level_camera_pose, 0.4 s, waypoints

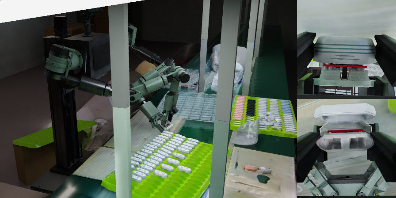R 105 792 1770, -16 98 14, -60 1 -80, 54. L 103 834 1771, 65 61 -45, 56 0 83, 62. Camera 846, 0 34 94, 100 0 0
R526698692484598514440501420054 L526708693565561455556500583062

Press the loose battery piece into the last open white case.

R526698693484598512440501420044 L526708693565561455556500583061
